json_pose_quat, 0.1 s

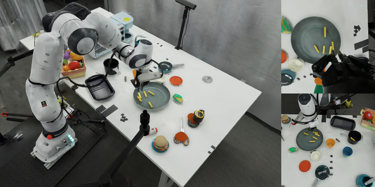R 517 -161 102, -12 5 -99, -85 50 13, 22. Camera -273 -717 1110, 56 39 -74, 57 -82 0
{"arm": {"position": [0.517, -0.161, 0.102], "rotation": [0.042, 0.495, -0.866, -0.051], "gripper": 0.022}}

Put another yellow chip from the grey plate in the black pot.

{"arm": {"position": [0.512, -0.177, 0.072], "rotation": [0.039, 0.525, -0.848, -0.057]}}
